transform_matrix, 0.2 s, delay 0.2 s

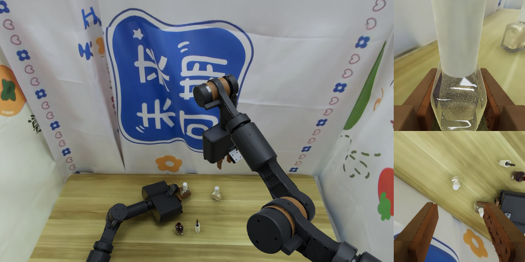R 560 -82 253, 1 0 -100, -62 78 -1, 32. L 616 51 22, 54 -80 -26, -83 -55 -1, 23. Camera 12 -12 887, 74 2 -68, 0 -100 -2
right matrix: -0.782 -0.624 0.006 0.560 -0.624 0.782 -0.003 -0.082 -0.002 -0.006 -1.000 0.253; gripper: 0.032
left matrix: 0.137 -0.833 0.536 0.616 -0.220 -0.553 -0.804 0.051 0.966 -0.008 -0.259 0.022; gripper: 0.023

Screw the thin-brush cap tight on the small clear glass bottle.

right matrix: -0.782 -0.623 0.006 0.560 -0.623 0.782 -0.003 -0.081 -0.003 -0.006 -1.000 0.253
left matrix: 0.145 -0.833 0.535 0.616 -0.215 -0.554 -0.804 0.051 0.966 0.001 -0.259 0.018; gripper: 0.043
